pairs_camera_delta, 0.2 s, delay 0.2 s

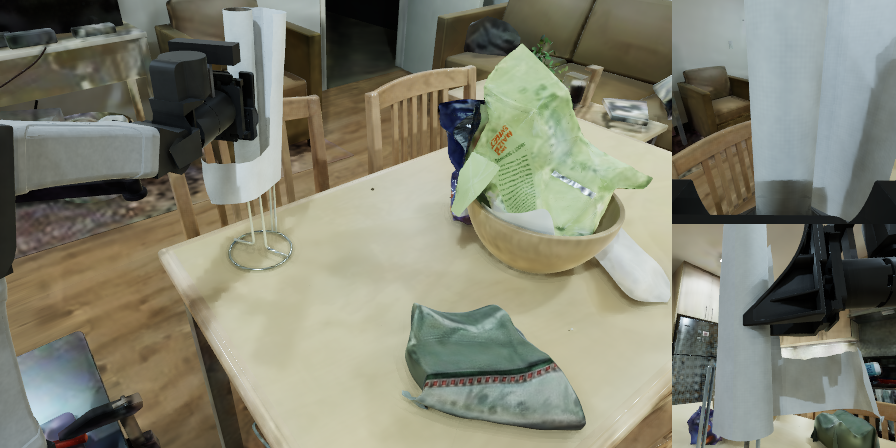R -157 -176 791, 21 -51 84, 98 13 -16, 40. Camera 603, 0 -81 -59

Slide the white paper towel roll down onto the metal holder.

position x=+0 y=+39 z=+21 rotation rx=+3.2 ry=+0.9 rz=-1.2 grip=-11
